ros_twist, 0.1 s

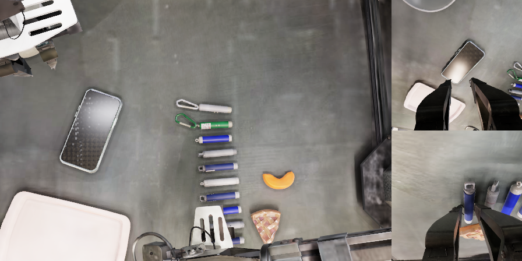R -99 -108 15, 3 -33 -94, 100 8 0, 13. L 167 183 203, 0 2 -100, 37 -93 -1, 25. Camera -3 1 701, 16 -7 -98, 0 -100 7

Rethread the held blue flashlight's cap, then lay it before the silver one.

right_twist: {linear: {x: 0.003, y: -0.015, z: 0.138}, angular: {x: 0.30, y: 0.00, z: -0.02}}
right_gripper: {position: 0.027}
left_twist: {linear: {x: 0.000, y: 0.000, z: 0.000}, angular: {x: 0.00, y: 0.00, z: 0.00}}
left_gripper: {position: 0.026}
